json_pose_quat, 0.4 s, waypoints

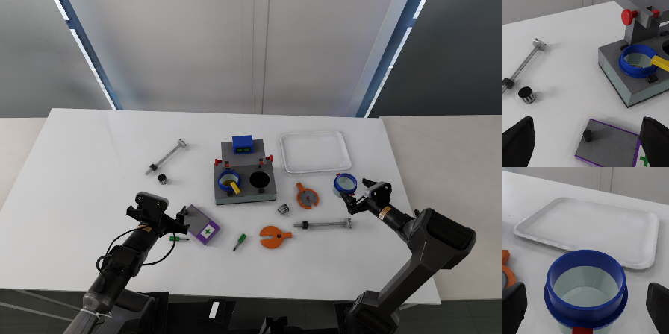R 398 -333 80, 80 48 -35, 51 -86 0, 91. L 248 240 205, 84 -16 -52, -25 -96 -11, 81. Camera -107 9 960, 55 1 -84, 4 -100 1
{"right": {"position": [0.398, -0.333, 0.080], "rotation": [0.152, -0.793, -0.218, -0.549], "gripper": 0.091}, "left": {"position": [0.248, 0.240, 0.205], "rotation": [0.014, 0.862, -0.137, 0.488], "gripper": 0.081}}

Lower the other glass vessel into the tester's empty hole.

{"right": {"position": [0.427, -0.313, 0.070], "rotation": [0.155, -0.788, -0.224, -0.551], "gripper": 0.092}}
